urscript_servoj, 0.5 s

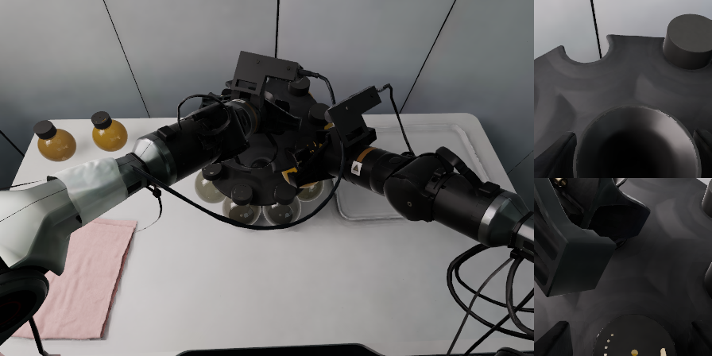R joints 33 85 -51 -1 4 0, 361 -71 237, 70 47 -53, 55 -83 0, 63. L joints -42 106 -83 47 28 -58, 440 5 251, 77 -25 -58, -32 -95 0, 62. Camera 1 16 687, 55 -3 -84, -3 -100 2
servoj([0.5825, 1.4821, -0.8908, -0.0098, 0.0643, 0.0030]) # right
rq_move(95) # right
servoj([-0.7391, 1.8491, -1.4562, 0.8166, 0.4941, -1.0070]) # left
rq_move(97) # left

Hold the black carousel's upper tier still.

servoj([0.5846, 1.3921, -0.8701, -0.0281, 0.1353, 0.0253]) # right
rq_move(91) # right
servoj([-0.6981, 1.7769, -1.3919, 0.6199, 0.4064, -0.7402]) # left
rq_move(92) # left
